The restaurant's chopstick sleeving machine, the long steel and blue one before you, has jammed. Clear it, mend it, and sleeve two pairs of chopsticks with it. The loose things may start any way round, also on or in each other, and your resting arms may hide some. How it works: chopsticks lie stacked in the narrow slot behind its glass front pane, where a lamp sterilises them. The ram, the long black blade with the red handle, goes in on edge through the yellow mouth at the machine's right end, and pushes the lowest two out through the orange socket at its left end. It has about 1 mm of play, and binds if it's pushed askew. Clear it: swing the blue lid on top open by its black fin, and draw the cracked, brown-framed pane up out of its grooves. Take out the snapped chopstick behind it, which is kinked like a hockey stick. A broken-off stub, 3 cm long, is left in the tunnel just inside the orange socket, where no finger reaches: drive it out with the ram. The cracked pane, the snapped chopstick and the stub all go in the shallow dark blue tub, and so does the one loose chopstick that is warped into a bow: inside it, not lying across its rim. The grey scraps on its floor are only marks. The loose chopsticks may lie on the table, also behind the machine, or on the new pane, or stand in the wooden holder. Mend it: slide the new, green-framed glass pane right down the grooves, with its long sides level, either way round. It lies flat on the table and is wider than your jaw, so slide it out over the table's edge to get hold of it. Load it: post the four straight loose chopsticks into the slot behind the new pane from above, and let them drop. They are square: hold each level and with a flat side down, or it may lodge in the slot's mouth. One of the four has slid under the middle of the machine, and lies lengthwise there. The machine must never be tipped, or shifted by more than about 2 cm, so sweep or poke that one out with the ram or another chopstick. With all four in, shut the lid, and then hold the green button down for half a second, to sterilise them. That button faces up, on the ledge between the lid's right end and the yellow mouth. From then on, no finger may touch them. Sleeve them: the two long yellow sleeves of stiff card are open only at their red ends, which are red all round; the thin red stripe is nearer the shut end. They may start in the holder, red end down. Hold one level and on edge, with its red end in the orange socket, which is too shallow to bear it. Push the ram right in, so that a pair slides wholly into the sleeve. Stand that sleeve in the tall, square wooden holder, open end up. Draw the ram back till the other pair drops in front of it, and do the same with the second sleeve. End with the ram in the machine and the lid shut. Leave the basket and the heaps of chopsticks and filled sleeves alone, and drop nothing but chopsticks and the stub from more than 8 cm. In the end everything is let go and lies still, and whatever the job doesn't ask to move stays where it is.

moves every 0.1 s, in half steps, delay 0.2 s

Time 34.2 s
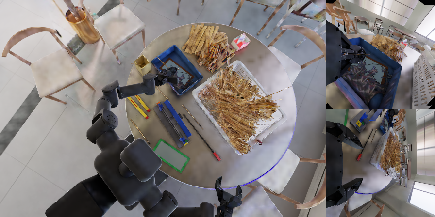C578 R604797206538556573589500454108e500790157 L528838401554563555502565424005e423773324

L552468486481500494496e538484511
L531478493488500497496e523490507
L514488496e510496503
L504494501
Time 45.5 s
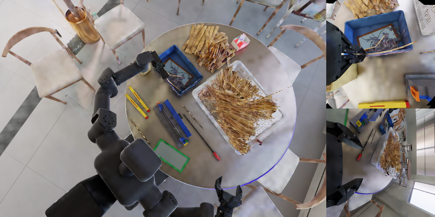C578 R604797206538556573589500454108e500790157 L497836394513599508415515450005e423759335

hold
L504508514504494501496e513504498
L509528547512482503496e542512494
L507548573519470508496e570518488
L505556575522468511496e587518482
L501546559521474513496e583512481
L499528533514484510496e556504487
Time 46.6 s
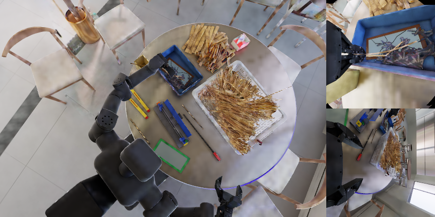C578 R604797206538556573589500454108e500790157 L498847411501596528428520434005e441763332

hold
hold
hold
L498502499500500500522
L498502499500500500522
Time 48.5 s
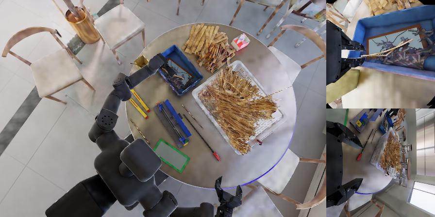C578 R604797206538556573589500454108e500790157 L499847411501596529428521434026e440762332

L523468480502506488500e455496510
L525470464500510487500e447492511
L521476444495512490500e442488512
L515484421492514491500e441486510
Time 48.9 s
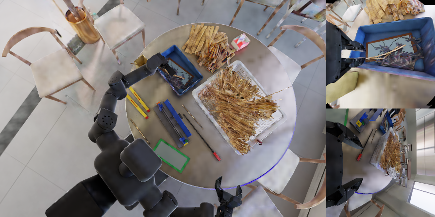C578 R604797206538556573589500454108e500790157 L503840408511595529428528436026e431761334

L507492400487514494500e435484508
L493504377482514497500e438480506
L478510362477514499500e438476506
L462518353474514505500e441474503
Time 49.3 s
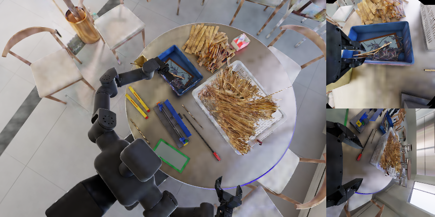C578 R604797206538556573589500454108e500790157 L505838388519597518424526440026e419758336

L453518350474514509500e447474503
L445516354474512509500e452474500
L442514366476510510500e456474500
L443510389480506511500e467478499
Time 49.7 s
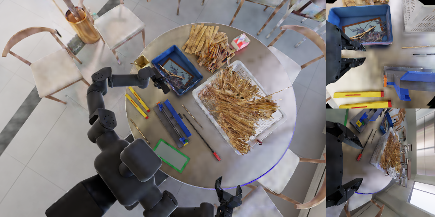C578 R604797206538556573589500454108e500790157 L496841358515599497419511443026e408752337

L457506414485506508500e475484499
L474504448490504505500e485490500
L488502478e494496500
L497500495
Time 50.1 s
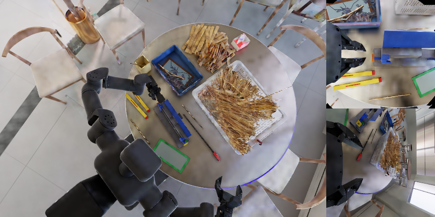C578 R604797206538556573589500454108e500790157 L487843341509599486416500445026e402749336

hold
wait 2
R502506507498498499500e503500503
R509522526492488498500e516502509
R514546552485476495500e534504519
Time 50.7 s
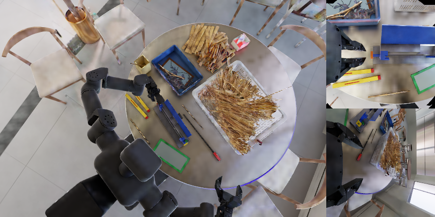C578 R604798206538557573589499454108e501790158 L486843340509598485416499445026e402749336

R514568579476464495500e548504529
R506588598468454495500e558504536
R494602605460444494500e565500540
R477616598452436494500e567496543
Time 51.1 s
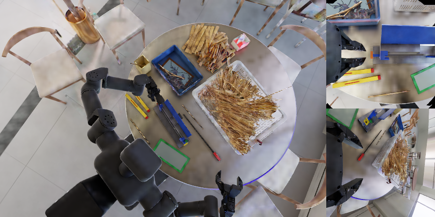C578 R606812220523568569597489478108e509790162 L486843340509598485416499445026e402749336

R468620580443430494500e567492543
R461616553441430495500e565488540
R465602525443436496500e556486536
R473584500449446497500e547486531
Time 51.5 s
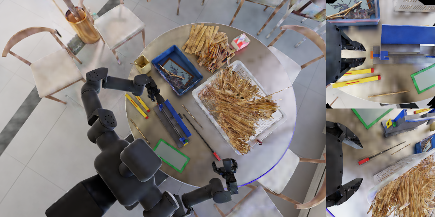C578 R600837234499591541594487531108e521789170 L486843340509598485416499445026e402749336

R483560489459458498500e537488523
R491532489473474498500e523492513
R497510497490490499500e511496505
hold
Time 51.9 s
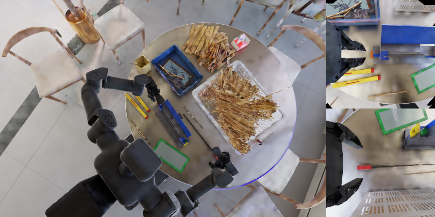C578 R595850232493599511580499560108e528787174 L486843340509598485416499445026e402749336

hold
hold
hold
R505506504500500500460
R508512507500500500460
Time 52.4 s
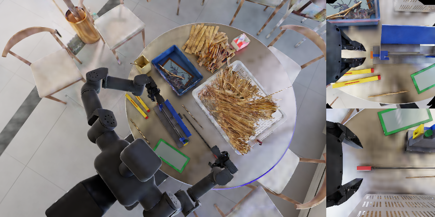C578 R595851232493599510579500561108e529787175 L486843340509598485416499445026e402749336

R510516509500500500460
R511516512500500500460e524488497
R509518511500500500466e525486493
R512520503498500499477
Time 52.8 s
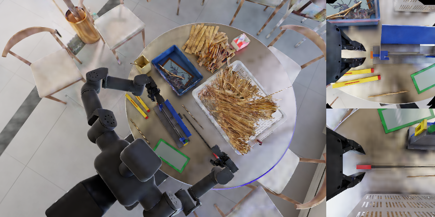C578 R597854235492599511580500561061e531786176 L486843340509598485416499445026e402749336

R507524506499500502488
R504526507
R502524507
R500524506
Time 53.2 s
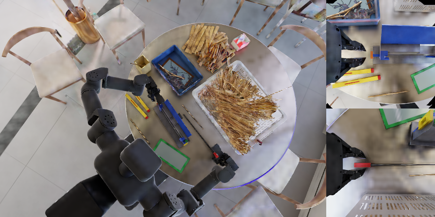C578 R599858235492599510580500560038e534785176 L486843340509598485416499445026e402749336

R501514504500500500462
R497504503500500500462e506496493
R497500503500500500472e504496493
R499502498498498499481
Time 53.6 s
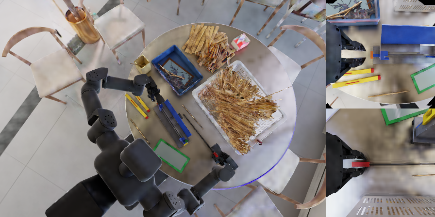C578 R599861236492599510580500560020e535784177 L486843340509598485416499445026e402749336

R500500500500500500481
R500500500500500500481
R498492499
R497480497
R495460494
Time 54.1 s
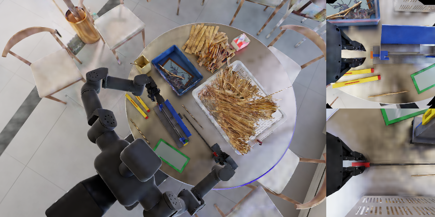C578 R599861236492599510579500561020e535784176 L486843340509598485416499445026e402749336

R494444492
R497454497
R499470498e509490476
R497486497e510490480
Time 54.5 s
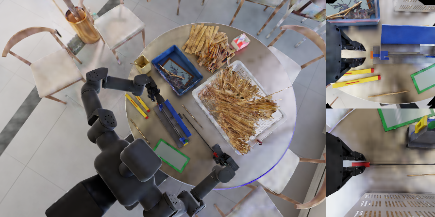C578 R598852235492599510579500561020e535784174 L486843340509598485416499445026e402749336

R501494496
hold
hold
hold
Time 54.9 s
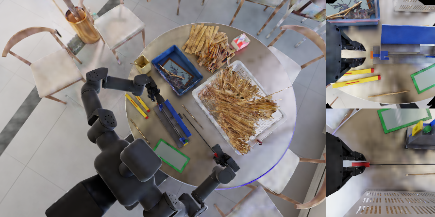C578 R598850235492599510580500561020e535783169 L486843340509598485416499445026e402749336

R501506482e498498487
R505518435501506502490e490496455
R512528370501512502490e481486415
R520524320498514499490e474472384
R523506296497514495490e472454371
R528478302498510491490e474438371
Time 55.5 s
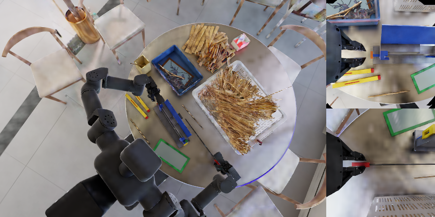C578 R600854214492599512583500556020e533779157 L486843340509598485416499445026e402749336

R529456325499506489490e480426385
R530444365500502487490e488424407
R525446407497498489490e495434434
R515464448498496493490e499458462
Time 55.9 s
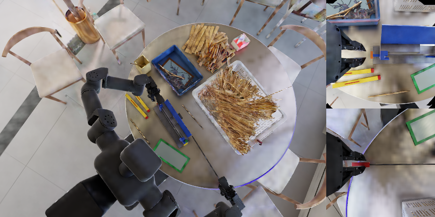C578 R606846180500599514585492551020e529768136 L486843340509598485416499445026e402749336

R504486478e498482485
R498498493
hold
hold
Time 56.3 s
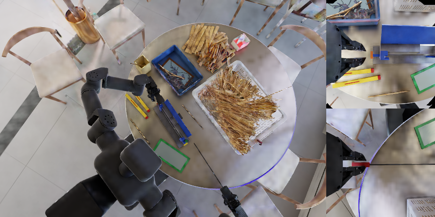C578 R608842174503599513584490553020e529761129 L486843340509598485416499445026e402749336

hold
R480506490498498506490e495498494
R441518468497494518490e485492487
R430522461496494522490e482492484
R464514473497498512490e490494491
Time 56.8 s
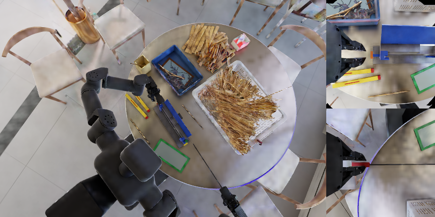C578 R603843172497599513583495555020e528761128 L486843340509598485416499445026e402749336

R492504491
hold
hold
hold
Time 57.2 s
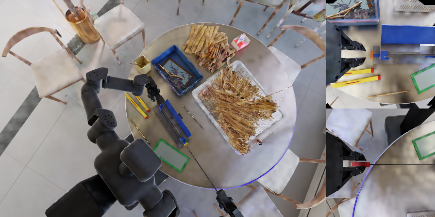C578 R598845168492599511583500556020e526760127 L486843340509598485416499445026e402749336

R493498510
R486498519
R484500520
R487502517500502500490
R487502515
R487504515
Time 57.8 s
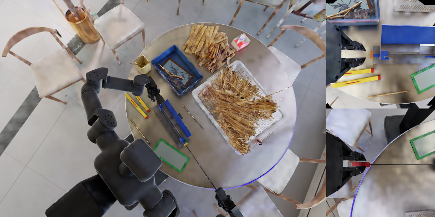C578 R596844172493599511583500555020e525761127 L486843340509598485416499445026e402749336

R491504508
R491502508
R491502508
R491502510
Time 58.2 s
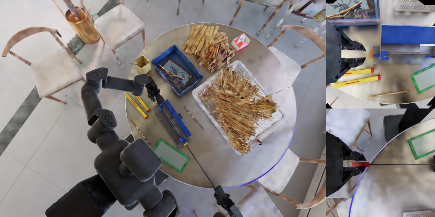C578 R594844174493599511583500555020e524762127 L486843340509598485416499445026e402749336

R494502507
R494502507
R493502508
R494502507
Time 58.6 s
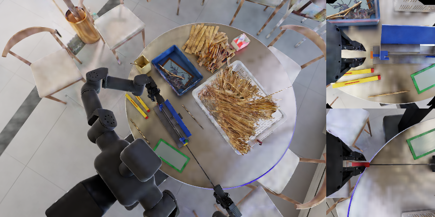C578 R593844175493599511583500555020e523762127 L486843340509598485416499445026e402749336

R497502503e503494497
Re503492497
hold
hold
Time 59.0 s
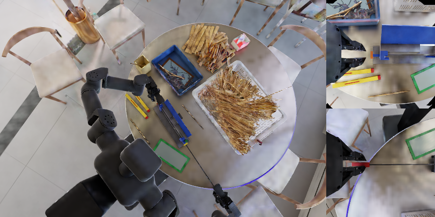C578 R593844176492599512583500555020e523762127 L486843340509598485416499445026e402749336

hold
R493500508 L501500498500500500493
R489500517 L503502497500500500493
R484500525 L504506495500500500494
R481500528 L504508493
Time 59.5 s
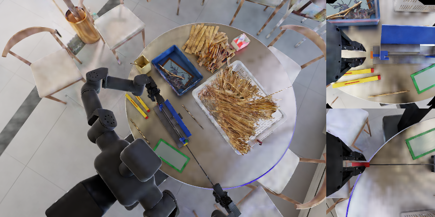C578 R592844178493599511583500555020e523762127 L487843340509598485416499445021e402749336

R481500530500500500506 L504508493
R481500530 L504508493
R481500530 L502508492
R481500530 L502508492
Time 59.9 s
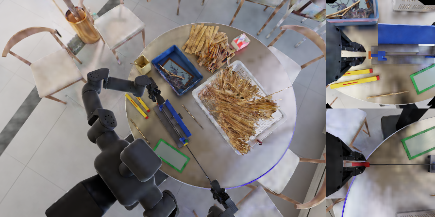C578 R588844183493599511584500555020e522763127 L488844338509598485416499445019e403750336

R480500532e502500501 L503508490
R480498534e504498501 L505508491
R477498537 L505506491
R473500542 L502504492
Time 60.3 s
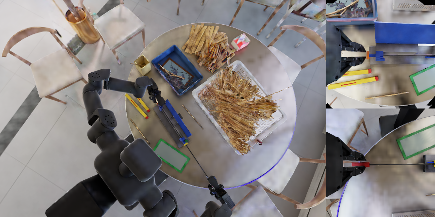C578 R584844189492599511584500554020e521765128 L489845337509598485416499445019e404751336

R469500547 L502502494
R469498547 L502502494
R469498549 L499502496
R468500551e511508512
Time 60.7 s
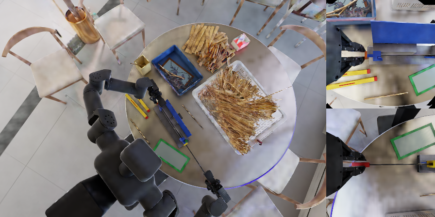C578 R578844197493599511584500555020e521767130 L490845336509598485416499445019e404752336

R467500555500500500500e514508515
R468498553
R467498555
R464498556
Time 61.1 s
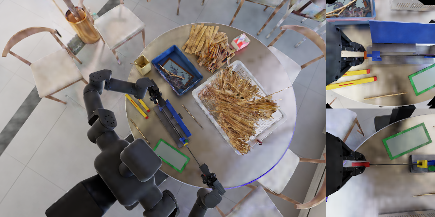C578 R572844207493599510584501554020e522769133 L490845336509598485416499445019e405752336

R464498556
R466498557e520512525
R466498557e525510528
R467498555
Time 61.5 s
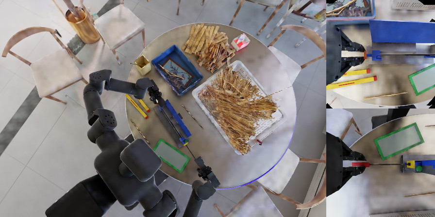C578 R565845217492599510584501554020e523774138 L489846335509598485416499445019e405752336

R467498555
R464498556500498500500
R467498555e522514540
R467498555e524510538
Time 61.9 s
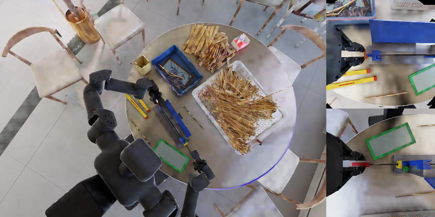C578 R558844227493599509584501554020e526777145 L489846335509598485416499445019e404752336

R480496538
R486498525
R491498516
R491498516e522494511
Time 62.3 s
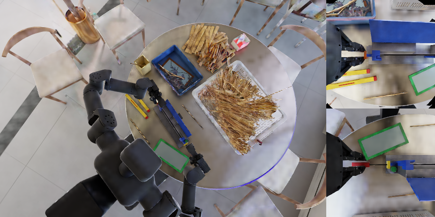C578 R553844235493599510584501555020e529779150 L489846335509598485416499445019e404752336

R491498516501500498500e528490512
R496496513
R494498513
R494498515
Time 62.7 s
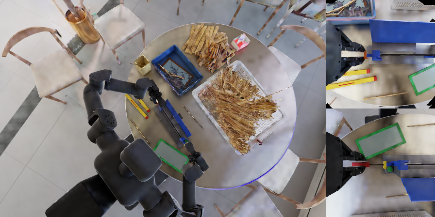C578 R552844238494599510584500554020e532778153 L489846335509598485416499445019e404752336

R493498517e522494517
R494498515e526492516
R497496512498500499500
R494498513
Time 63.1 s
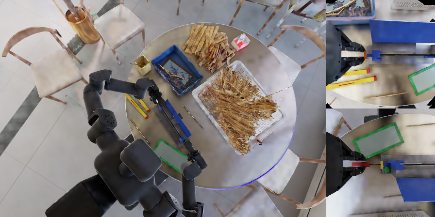C578 R550844240493599510584500554020e534778155 L489846335509598485416499445019e404752336

R494498515
R494498513501498498500e517492511
R497498510e522488509
R498498506
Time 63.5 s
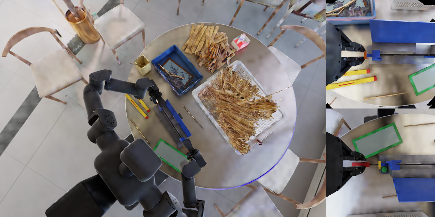C578 R548844242494599509584500554020e536778157 L489846335509598485416499445019e404752336

R497498510
R498498508
R498498508e515492506
R497498510e519490508
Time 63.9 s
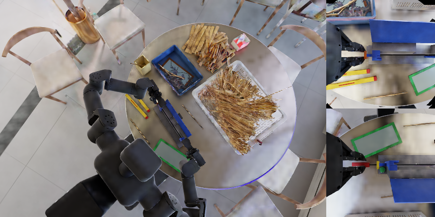C578 R548844243494599509584500555020e539777159 L489846335509598485416499445019e404752336

R501498504
hold
hold
hold
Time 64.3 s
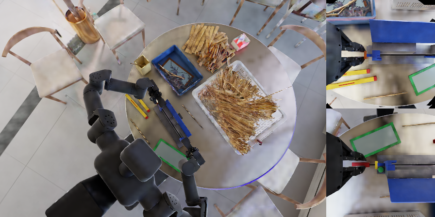C578 R547844244494599509584500555020e540776160 L489846335509598485416499445019e404752336

R501498502
hold
R499498504
R499498504
R499498504
R499498504e508494502
